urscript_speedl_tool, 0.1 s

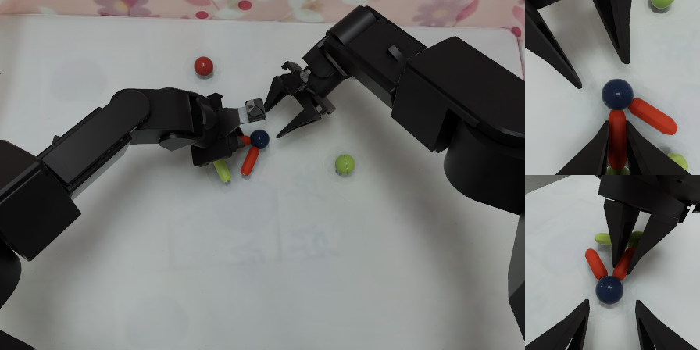R 73 743 274, -66 54 -52, -62 0 78, 45. L 13 757 246, 56 82 9, 17 -1 -99, 16. Camera 790, 7 97 24, 100 -7 0

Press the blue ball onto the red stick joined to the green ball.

speedl(in_tool([-0.006, -0.021, -0.010, -0.15, -0.07, 0.13]), a=5) # right
rq_move(138) # right
speedl(in_tool([0.000, 0.000, 0.000, 0.00, 0.00, 0.00]), a=5) # left
rq_move(251) # left
